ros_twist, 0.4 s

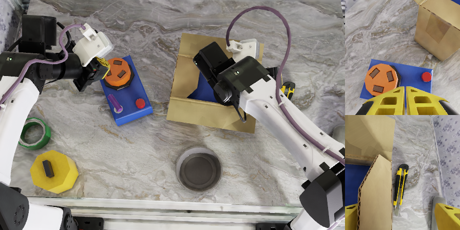R 365 -186 211, 51 -51 -69, -15 -84 52, 69. L 379 192 238, 41 -57 -71, -81 -58 -1, 0. Camera -3 -5 935, 35 3 -94, 4 -100 -2

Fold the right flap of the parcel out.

right_twist: {linear: {x: -0.001, y: -0.079, z: 0.002}, angular: {x: 0.03, y: -0.07, z: 0.00}}
right_gripper: {position: 0.069}
left_twist: {linear: {x: 0.000, y: 0.000, z: 0.000}, angular: {x: 0.00, y: 0.00, z: 0.00}}
left_gripper: {position: 0.000}
